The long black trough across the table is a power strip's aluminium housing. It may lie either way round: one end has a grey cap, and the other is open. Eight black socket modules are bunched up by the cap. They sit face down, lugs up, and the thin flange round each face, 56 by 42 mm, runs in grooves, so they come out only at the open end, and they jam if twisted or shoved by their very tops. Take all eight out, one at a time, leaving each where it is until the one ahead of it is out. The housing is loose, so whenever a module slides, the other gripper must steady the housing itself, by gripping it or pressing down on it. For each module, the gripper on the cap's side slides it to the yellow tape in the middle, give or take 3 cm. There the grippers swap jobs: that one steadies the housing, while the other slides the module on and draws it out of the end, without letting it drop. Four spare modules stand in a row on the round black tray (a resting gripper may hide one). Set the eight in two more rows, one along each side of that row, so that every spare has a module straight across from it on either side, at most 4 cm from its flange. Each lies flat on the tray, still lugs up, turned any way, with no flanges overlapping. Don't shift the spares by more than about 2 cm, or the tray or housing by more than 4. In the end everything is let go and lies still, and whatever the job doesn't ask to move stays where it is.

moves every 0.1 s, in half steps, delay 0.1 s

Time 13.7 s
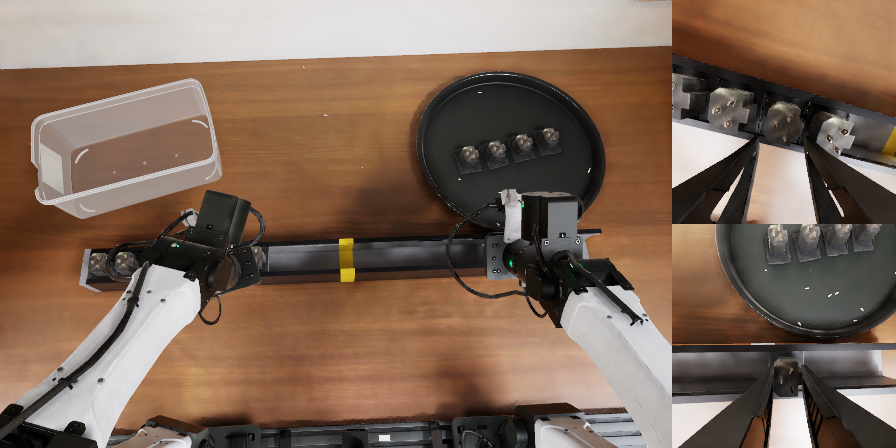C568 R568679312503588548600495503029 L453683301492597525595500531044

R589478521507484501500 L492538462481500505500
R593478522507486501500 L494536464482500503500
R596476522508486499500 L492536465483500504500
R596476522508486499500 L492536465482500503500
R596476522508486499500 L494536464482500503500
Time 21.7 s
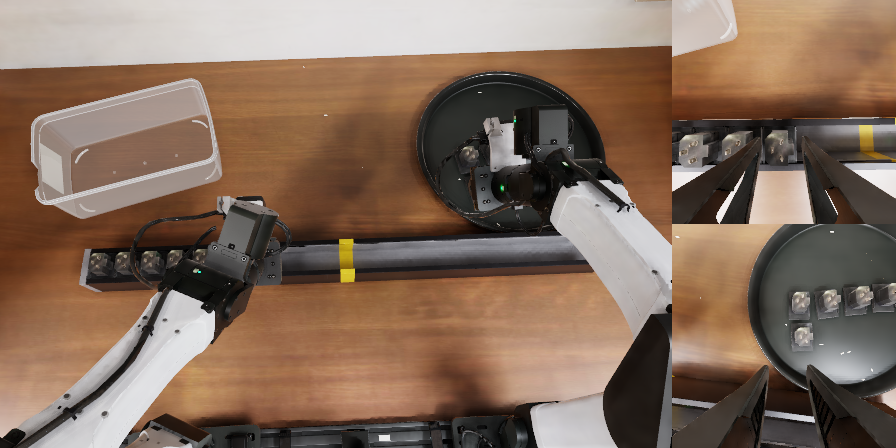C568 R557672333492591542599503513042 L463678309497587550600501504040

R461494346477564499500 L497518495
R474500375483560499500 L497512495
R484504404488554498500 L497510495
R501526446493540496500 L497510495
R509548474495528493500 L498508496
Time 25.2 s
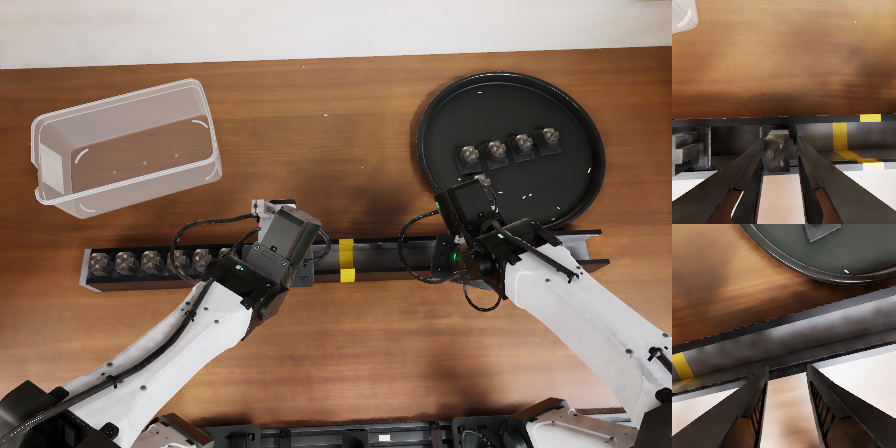C568 R546682304504597524597502477042 L478681309502587548600497502029

R524536465486502491500 L604472519509490495500
R524536465485502490500 L607472518509490495500
R524536465485502490500 L598472516510492498500
R522536467485502490500 L588472516509492502500
R524536465485502490500 L560474516509492505510
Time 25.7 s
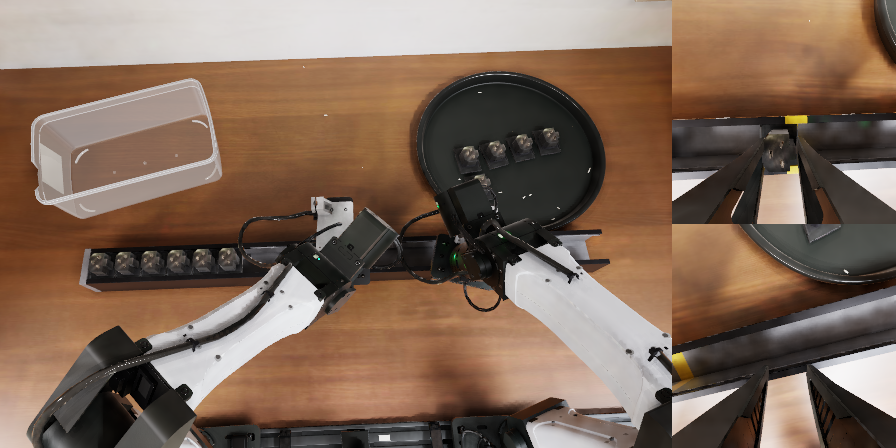C568 R546682304504597524597502477042 L496681310502588548600497502029

R524536465485502490500 L540474515511494506510
R522536467485502490500 L518476512509494505506
R522536467485502490500 L511480509507496504500
R511510486494502495500 L511454506510496498500
R498486506502500501500 L512428502514496493500
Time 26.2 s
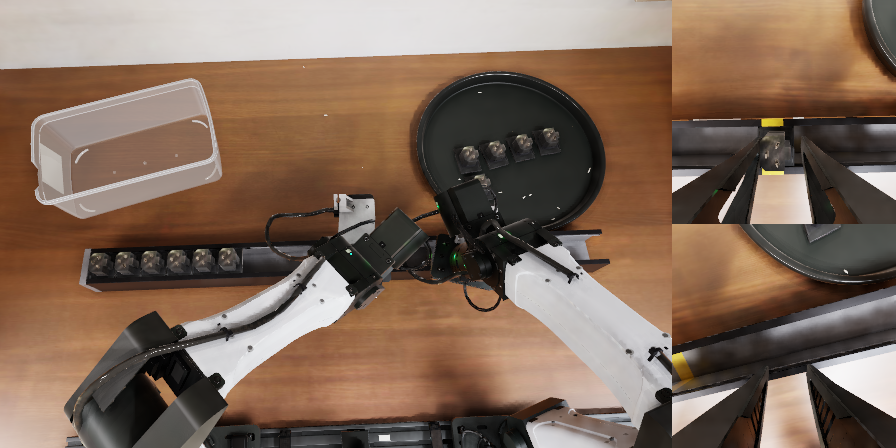C568 R546682304504597524597502477042 L503680311498587549600501503038

R497454510507500504520 L514410496515498491500
R496422515512500505520 L514396493516498490500
R493404518513500506510 L485424490508492491500
R493400518515500507500 L453460487498488493500
R470438517513496503500 L403482482487482494500
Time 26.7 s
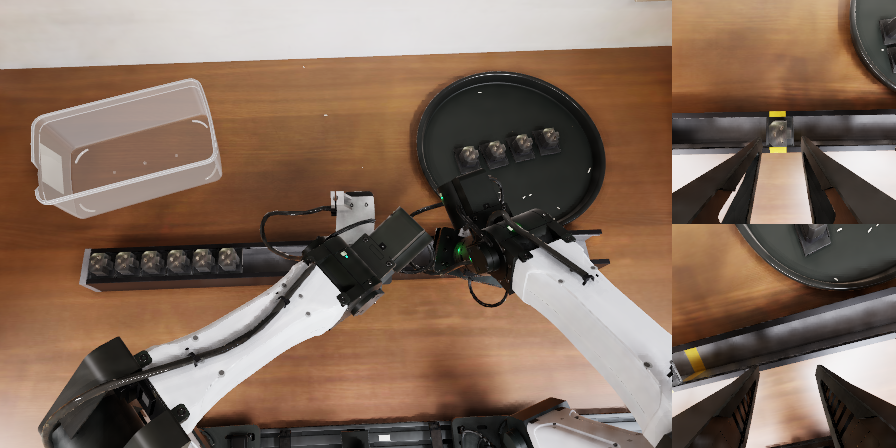C568 R546674305504597524597502477061 L501671308498587550600500504038

R446472518513492500500 L363494475478478495500
R408486517517486498500 L345492471475474492500
R384490521524486496500 L348490468476476491500
R369484524528484495500 L361496468476480491500
R369482527531486494500 L373500468476484491500
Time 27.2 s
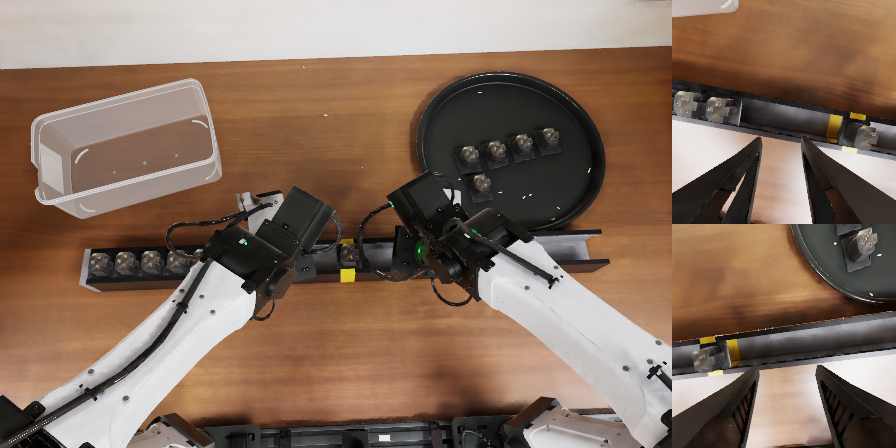C568 R531671306499595531599505489061 L473670304490593536597501523038

R378480529531488494500 L423528478482494493500
R388480529531490494500 L463554488487502494500
R423482527525496495500 L494560492491508495500
R455484523521500497500 L502554491491506498500
R494504516514504493500 L504540493496504499500
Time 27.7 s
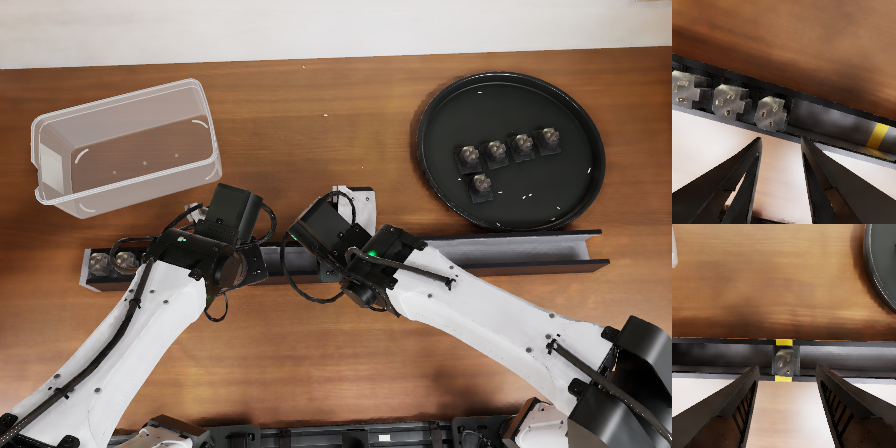C568 R502672309495589545600503506061 L456679301491597524595501532038

R512522507508504491500 L504528495
R517534504505504491500 L502520491496502499500
R521546499502504491500 L502516488494502501500
R521542499502504491500 L501518483492502501500
R521536499502504491500 L499522479489502501500
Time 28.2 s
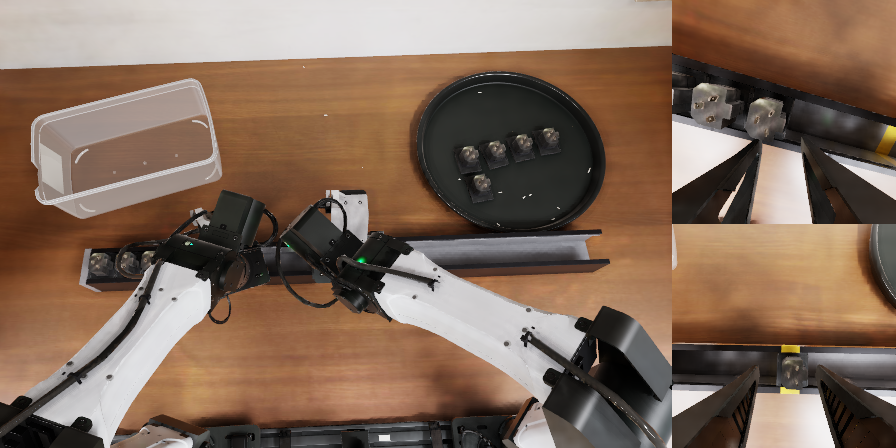C568 R500675310495587548600503505061 L456682301491596525595501531038

R520522498501504493500 L497528472486502501500
R520514498501504493500 L495534465483502502500
R517510498501502493500 L495534465482502503500
R517510498501502493500 L495536465483502504500
R517510498501502493500 L494534466483502504500
R517508498501502493500 L495534465483502504500
R517508498501502493500 L495536465482502503500
R517508498501502493500 L495536465483502502500
R517508498501502493500 L495534465483502502500
R517508498501502493500 L495536465482502503500
R517508498502502494500 L494534466483502504500
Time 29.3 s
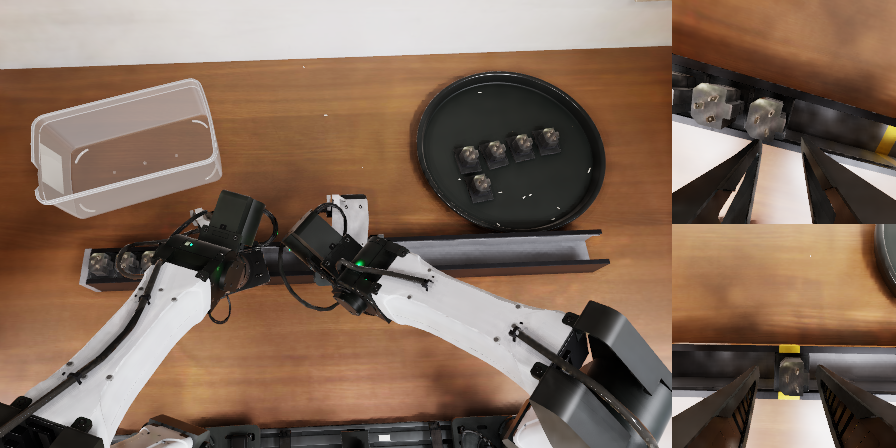C568 R501679310496588548600502505061 L456682301491596525595501531038

R513506500 L494534466483502504500
R507502501 L494534466483502504500
R503496503 L495534465482502503500
R502496504 L495534465482502503500
R500496503 L495534465482502503500
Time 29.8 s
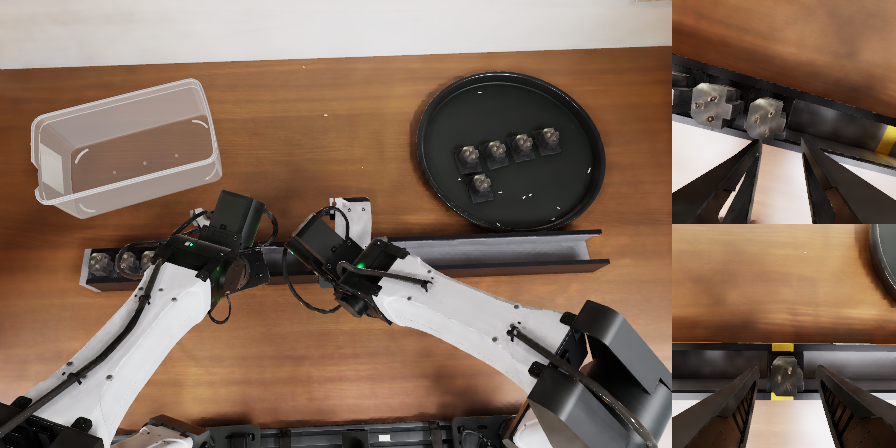C568 R503680309499588548600499504061 L456682301491596525595501531038

R500496503 L495534465482502503500
R500496503 L495534465483502504500
R500498503 L494534466483502504500
R500496503 L495534465482502503500
R500496503 L495536465482502503500
L497534466483502502500
L495534465482502503500
L495534465483502504500
L494534466483502504500
L495534465483502504500
R500498500501500498465 L495534465482502503500
R500500500500500497465 L495536465482502503500
R502492501501500496483 L497536466483502502500
R500484503502500494500 L495534465482502503500
R516478506503498497500 L495534465482502503500
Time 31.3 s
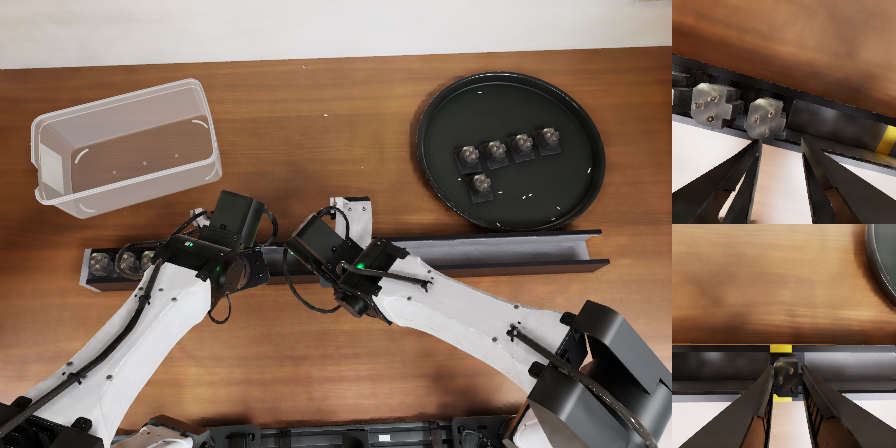C568 R503680310500587549600498504029 L456682301491596525595501531038

R529472509503496500500 L494534466483502504500
R558476509502494501500 L494534466483502504500
R586478509502494501500 L495534465483502504500
R597480508503492503500 L495534465482502503500
R596480507503492503500 L495534465483502502500
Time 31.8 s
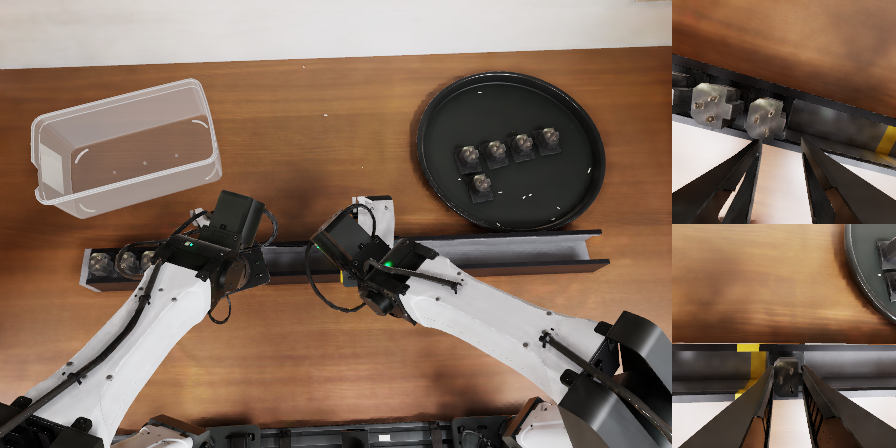C568 R515680310502587548600495504029 L456682301491596525595501531038

R594480505503490503500 L495536465482502503500
R593482507503490503500 L495536465482502503500
R593482507504488501500 L495534465483502504500
R593482507504488501500 L495534465483502504500
R592482508506488502500 L495534465482502503500
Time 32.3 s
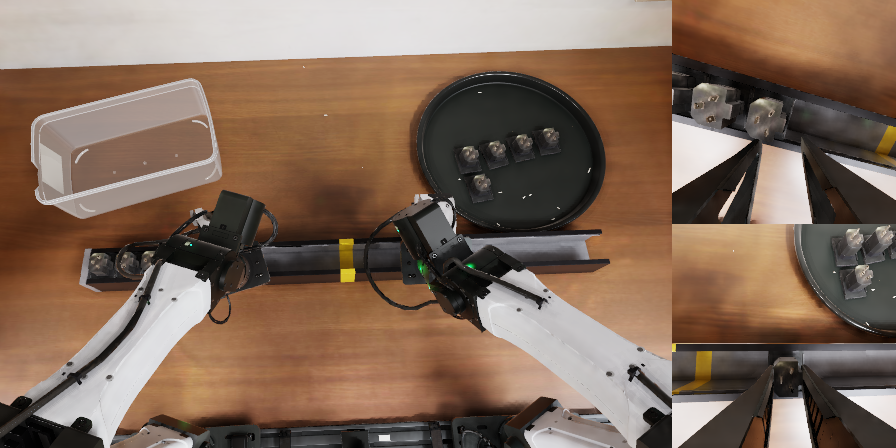C568 R537679311502587548600495504029 L456682301491596525595501531038

R592484508506486502500 L495536465482502503500
R590484507507486501500 L495534465482502503500
R587484507507484501500 L495534465482502503500
R586480509507484501500 L495534465482502503500
R588478513507484501500 L495534465483502504500
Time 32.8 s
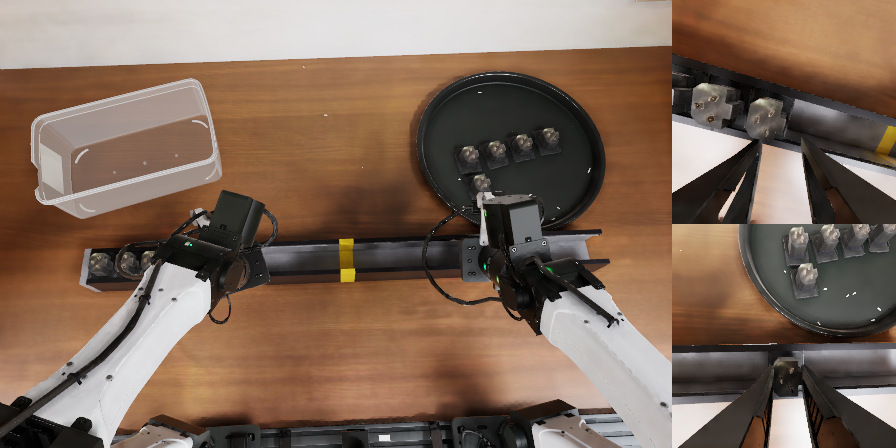C568 R557679311503587549600495502029 L456682301491596525595501531038

R588480516507484501500 L494534466483502504500
R589482521504482501500 L495534465482502503500
R588482519504482501500 L495534465482502503500
R592482521504484501500 L495534465482502503500
R590480520506484502500 L495534465482502503500
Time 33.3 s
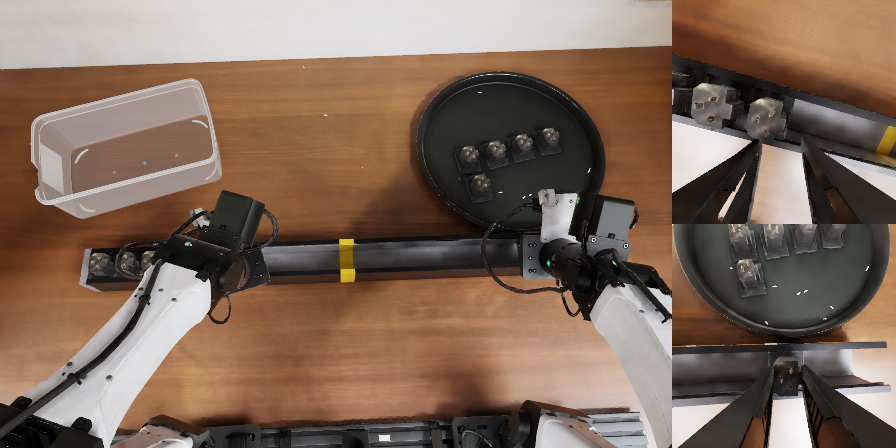C568 R580679312505587548600493501029 L456682301491596525595501531039

R590480520509484502500 L495534465482502503500
R590480520509484502500 L494534466483502504500
R592480521509484502500 L494534466483502504500
R594480521509486502500 L494534466482502503500
R596480519509486502500 L497534466482502503500
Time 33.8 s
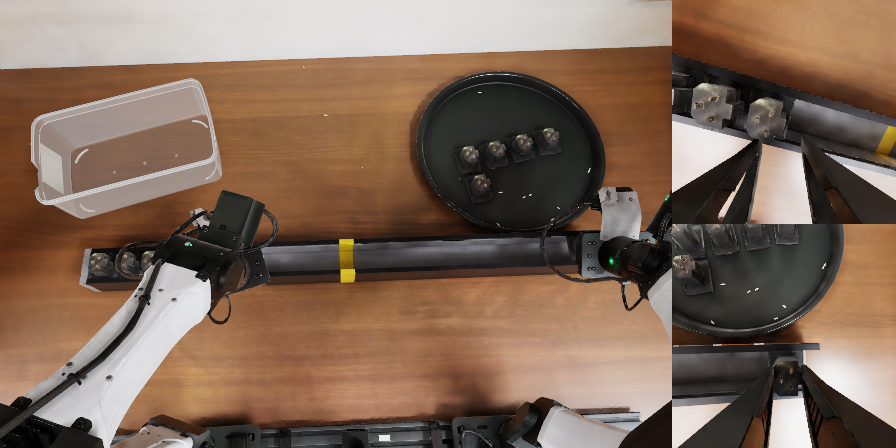C568 R604680313505588548600493501029 L456682301491596525595501531039

R596480519509488502500 L497534466482502503500
R598480519509488502500 L496534468482502503500
R582478523511492506500 L494534466483502504500
R564476529511494512500 L496534468485502503500
R529464563510492510500 L499508486493500502500
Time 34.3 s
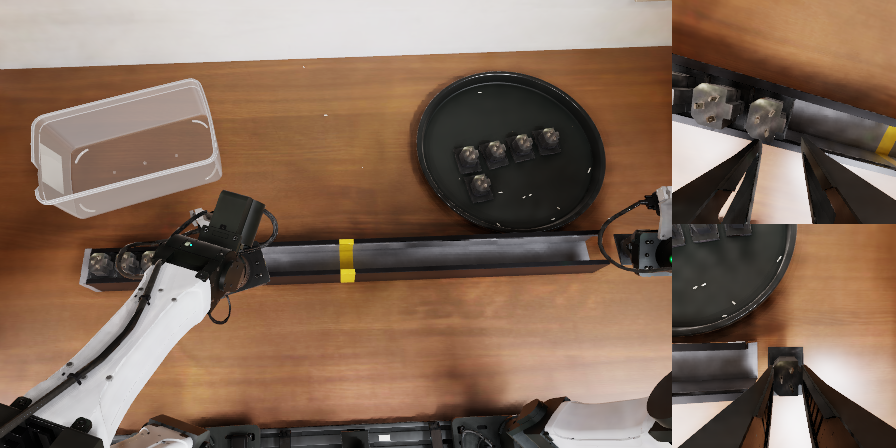C568 R624680313504589546600495501029 L456682301491596525595501531039

R506456593508492509500 L502482507503500500500
R475448615511492506491 L504452511507500498500
R451448623511494506491 L505422512511500496500
R407450600512492505492 L506396518515500497500
R377452580512492502490 L505384522518502497500
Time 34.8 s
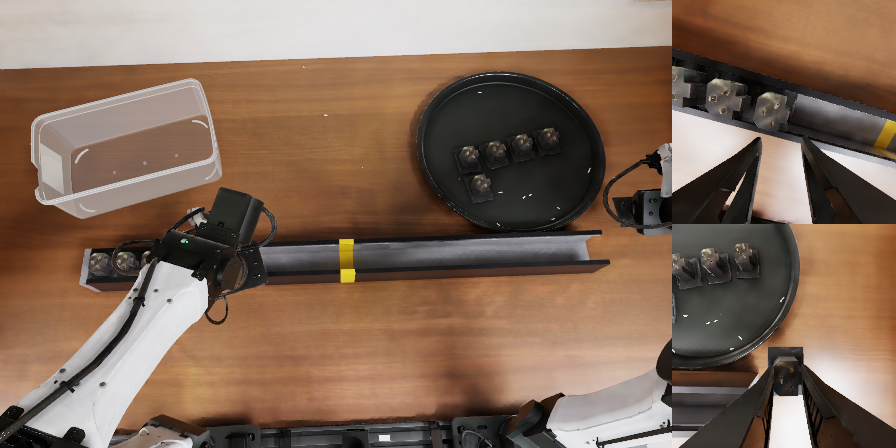C568 R623675328499588547600498507029 L455680300490597523595502531039

R353462568510490503490 L494416523522512502500
R342468556509490505490 L484450526528522507500
R348506549502492507490 L483472530535536511500
R353544542495494509490 L483488527537548512500
R393558529494498508490 L484502516525542513500
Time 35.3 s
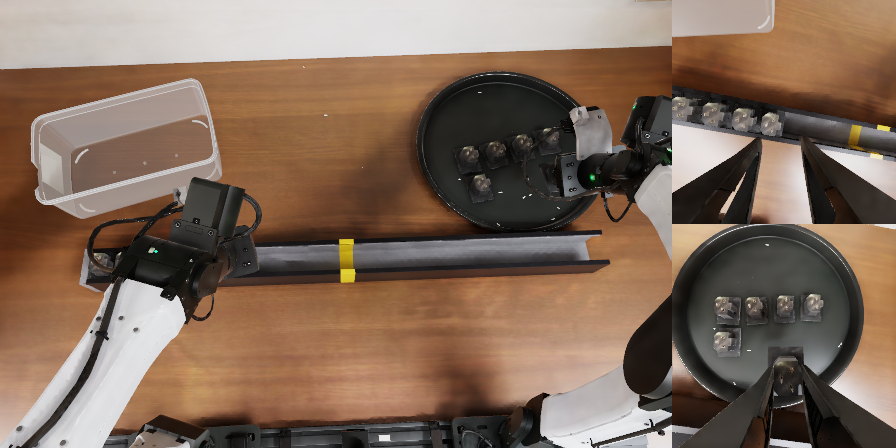C568 R593673344493586550598497519029 L455667306494592539597496523039

R429568514491500508490 L492510506517534511500
R469564500492504506490 L501530498502522507500
R490556497496504505490 L504546495493514505500
R494548495496502505490 L504534495493508502500
R492544494495500506490 L504524495494504501500
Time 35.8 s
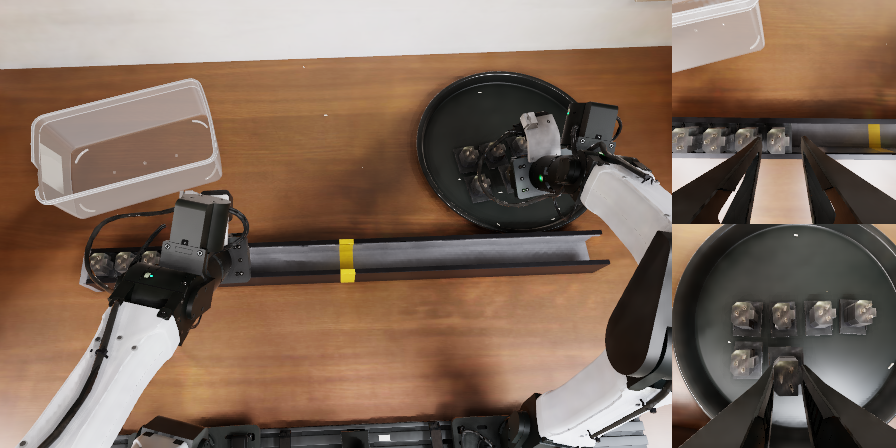C568 R579684349491587549598498521029 L452672308496587549600501505039

R491530495496500505490 L504504498
R490518497
R490510497
R488508498
R488508498498498506490
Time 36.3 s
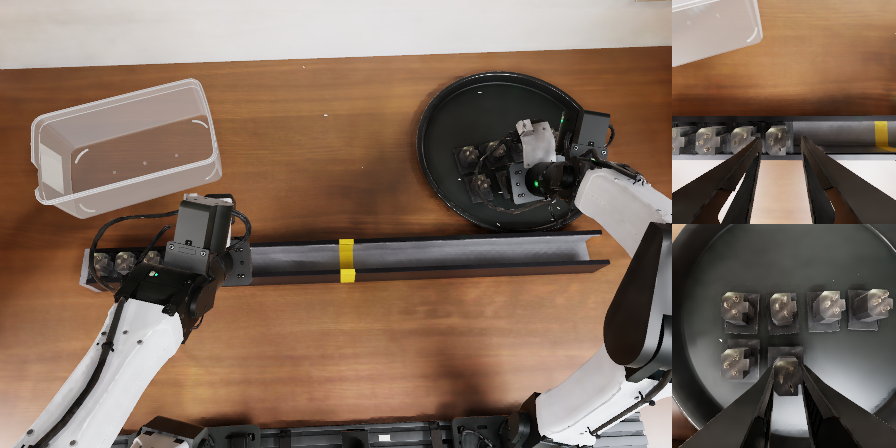C568 R579688348491587548598499520029 L452674308496587548600502504039

R488508498498498506490
R488506498
R491504498
R491504498
R491504498
R491504498
R491504498
R493504499
R493504499
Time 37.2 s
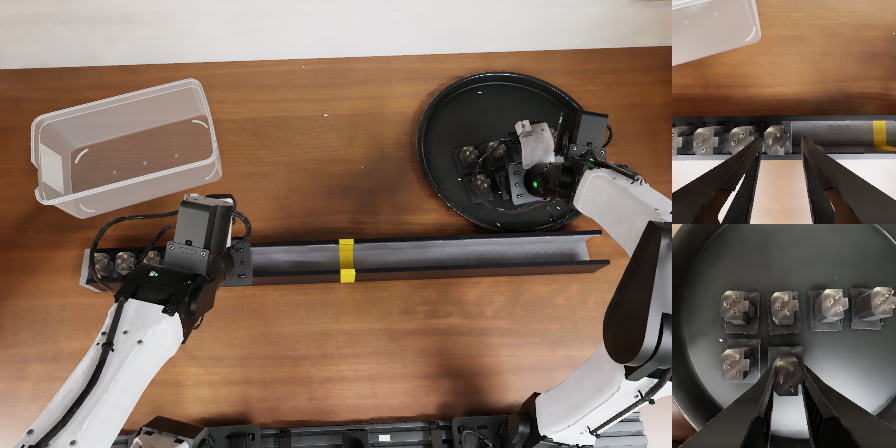C568 R579689348491588547598499520029 L453674308497588548600501504039

R493502499
R493500499
R493500499
R494500501
R494498501
R494498501
R494498501
R494498501
R496500499
R497500500
hold
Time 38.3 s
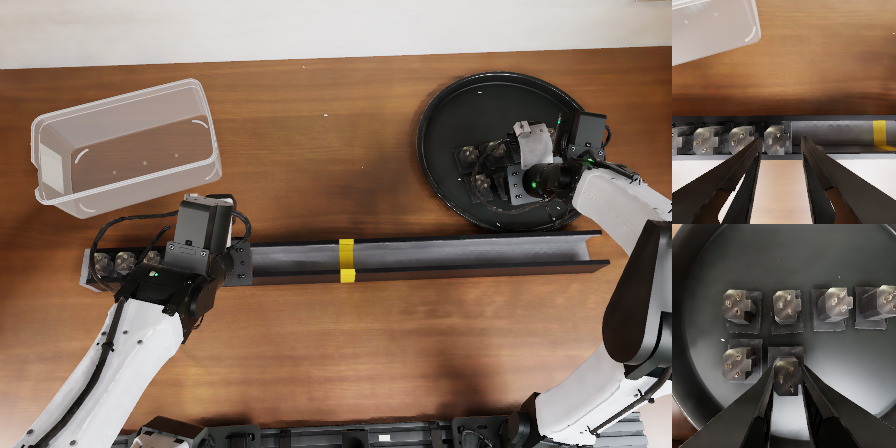C568 R578689348490588547598500521029 L453674308497588548600501504039

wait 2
R500504500
R502510501
R503518500
R503524500
R503518497500500500515
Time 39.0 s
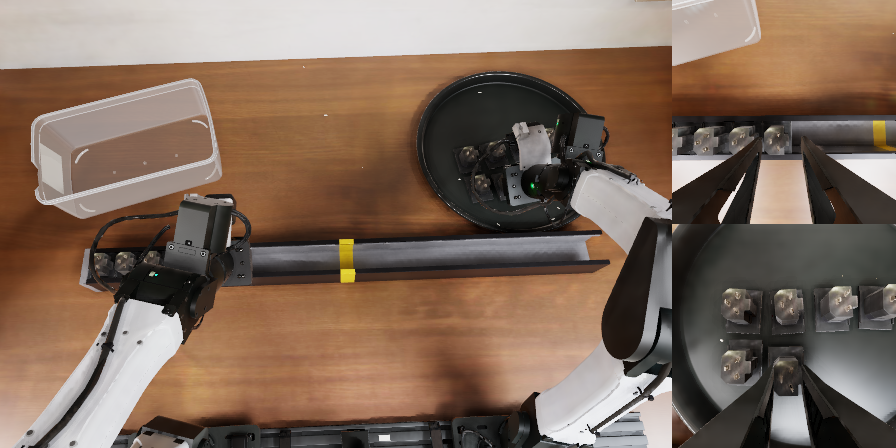C568 R578690348489588547598501521029 L453674308497588548600501504039

R504512498498500499515
R504510495498500499510
R504504498
R507468511507500498500 L497500500
R508434525515500497500
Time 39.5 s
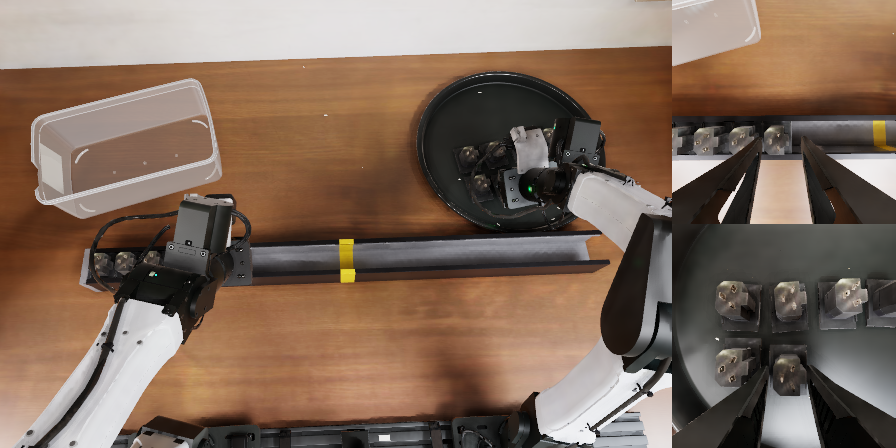C568 R578693348489588547598501521042 L453674308497588548600501504039

R508416525515500497500 L494502501
R508394528517500496500 L489502501
R507370529519502495500 L489502501
R507360526519502495500 L493500502
R489380491511508496500 L497508503
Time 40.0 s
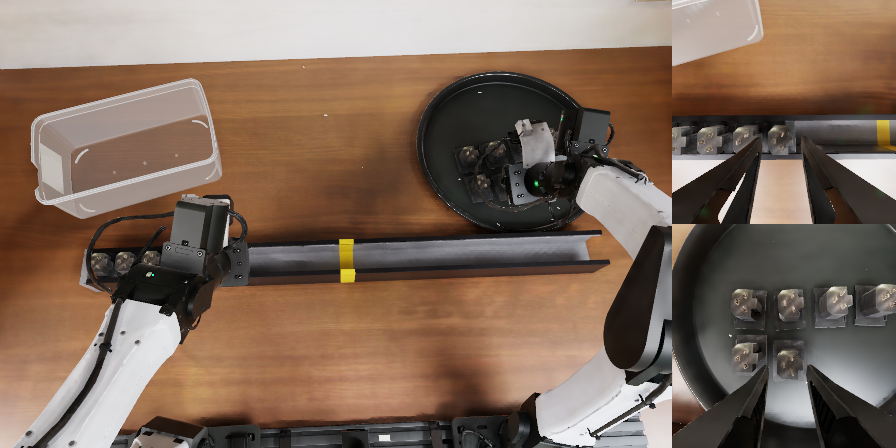C568 R578685346489589545598502521042 L452674308497588548600502504039

R473404460503514497500 L497518503
R448430421495528496500 L499528502
R436454390490540497500 L497534500
R429476369484550497500 L498536499
R432482369483556496500 L498536499
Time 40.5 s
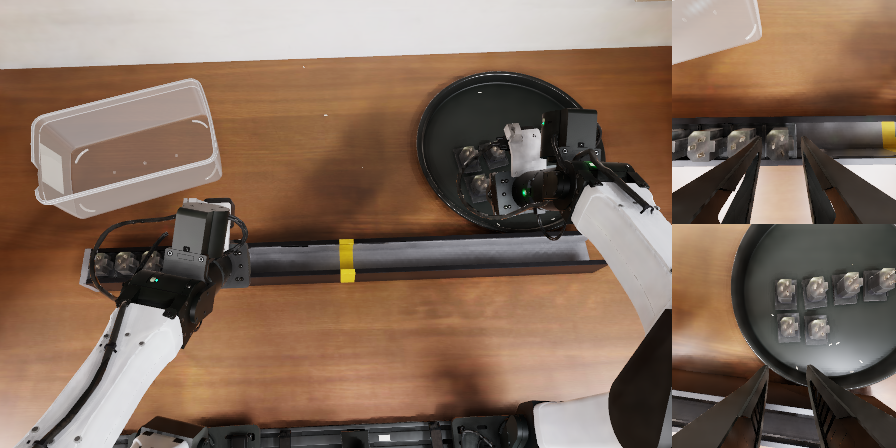C568 R564674331491592539599505513042 L451677308497587550600501503039

R438484374484560494500 L498526499
R443484380487560494500 L497518500
R464492415497554495500 L499510502
R482500446501546496500 L499510502
R502522478502534494500 L499510502
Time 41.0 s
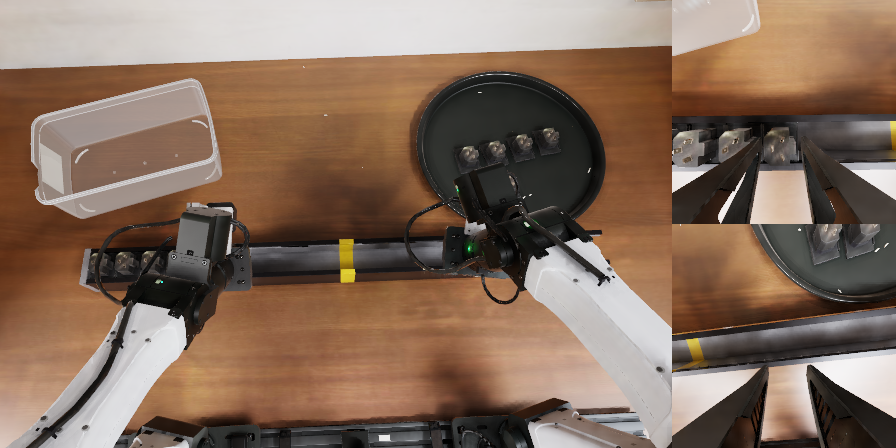C568 R547674305500597524599503488042 L451680308497587549600501503039

R512540495501524493500 L499510502
R515538504504514493500 L499508502
R516532503502508491500 L499508502
R516520500502504491500 L499506502
R514514501502504491500 L499504502
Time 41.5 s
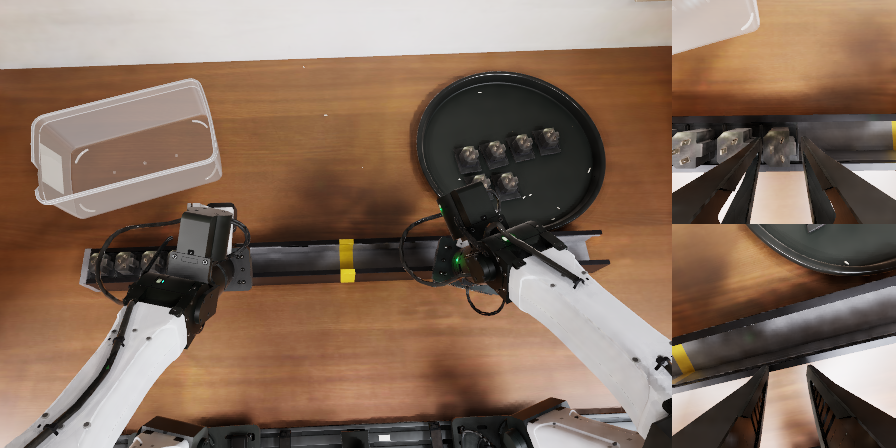C568 R546682302502598522597503477042 L451681308497587549600501503039

R516512500500502490500 L499504502
R518516494499502489500 L499504502
R519520490496502489500 L499504502
R520524485495502488500 L499504502
R522528482492502488500 L499504502
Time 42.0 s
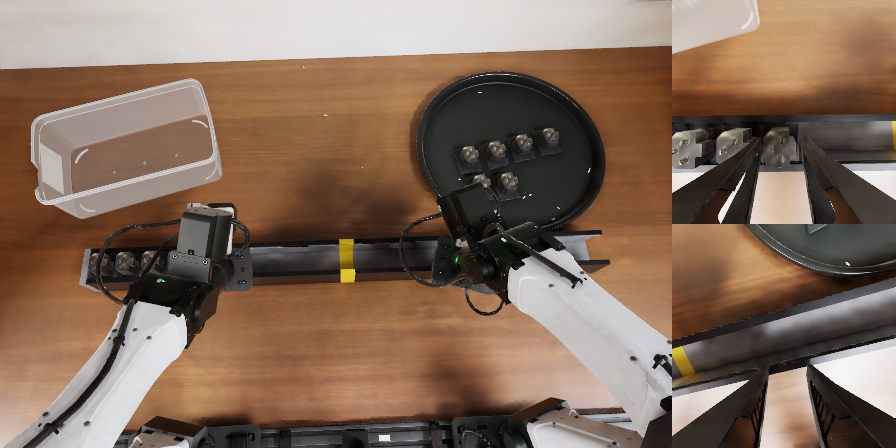C568 R546682303502597523597503477042 L451681308497587549600501503039

R522530479490502487500
R522530479490502487500
R522530479490502487500
R522530479490502487500
R522530479490502487500
R522530479490502487500
R522530479490502487500
R522530479490502487500
R522530479490502487500
R522530479490502487500 L500500500501500496488
R522530479490502487500 L500500500501500493488
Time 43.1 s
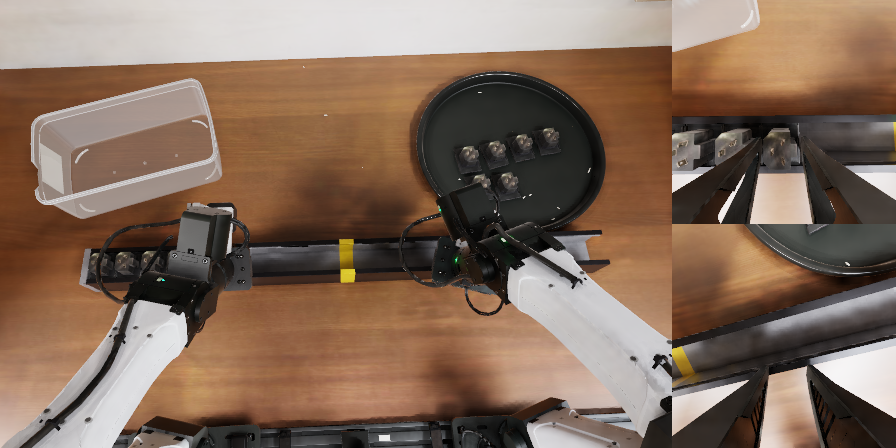C568 R546682303502597523597503477042 L451681308497587548600501504036

R522530479490502487500 L509492505504498493494
R522530479490502487500 L517482511508496491500
R522530479490502487500 L545480511506494492500
R522530479490502487500 L569478513506494492500
R522530479490502487500 L593478517507494495500
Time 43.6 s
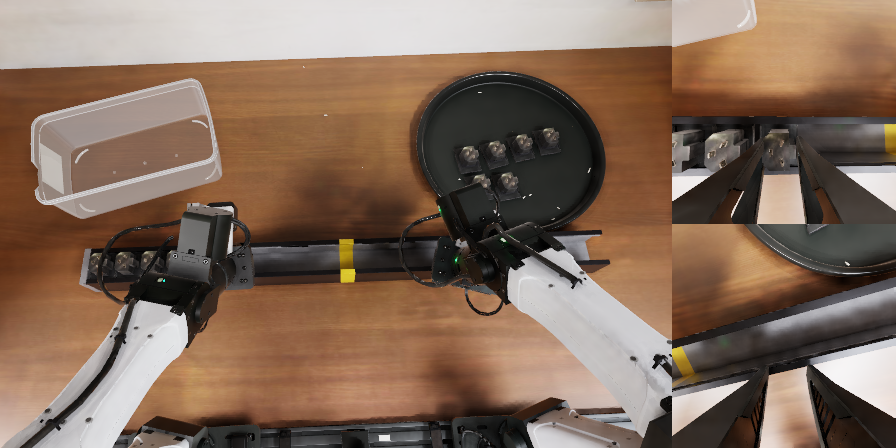C568 R546682303502597523597503477042 L455681308501587549600497504029

R522530479490502487500 L598476519507490495500
R522530479490502487500 L603476517508490496500
R522530479490502487500 L603476517508488496500
R522530479490502487500 L603476517508488496500
R522530479490502487500 L603476517508488496500
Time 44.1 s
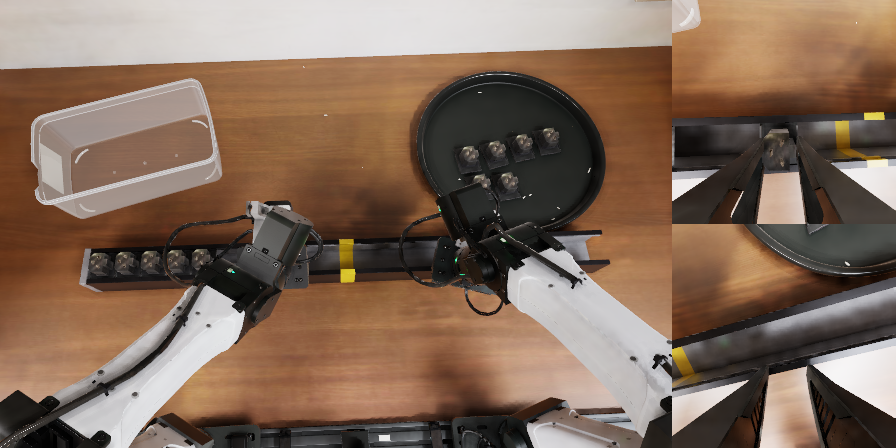C568 R546682303503597523597503477042 L476681309503587549600496502029

R522530479490502487500 L605474517508490496500
R522530479490502487500 L605474517508490496500
R522530479490502487500 L600476518508492499500
R522530479490502487500 L594474515509492502500
R522530479490502487500 L568476515511494506500
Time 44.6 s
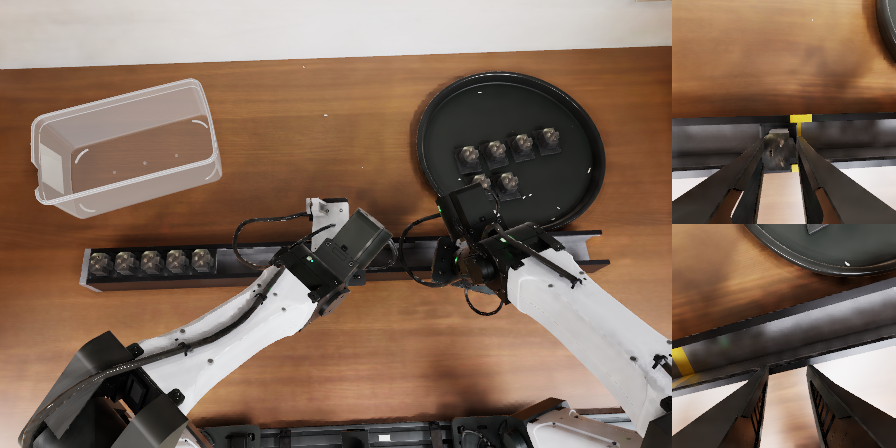C568 R546682303503597523597503477042 L495681309503588548600496502029

R522530479490502487500 L545476514511494509500
R522530479490502487500 L523476513511494509510
R522530479490502487500 L514476514511494506510
R512514489495500493500 L510454510513496500506
R500498500500500500500 L509434508515496494500
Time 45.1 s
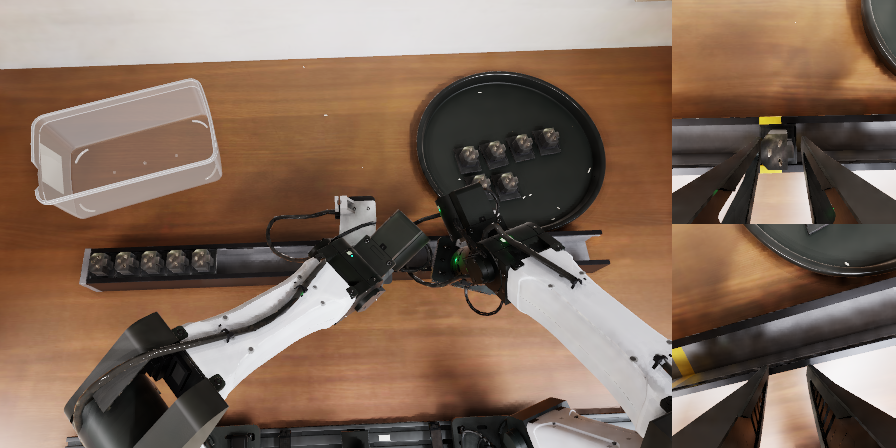C568 R546682303503597523597503476042 L503680310498587548600500503038

R498468509506500502520 L510416498514498493500
R496436515512500505520 L511398493515498491500
R496410517513500503510 L492418491509494492500
R493390528519500505500 L471448489502490494500
R475416534520498504500 L421472486493484496500
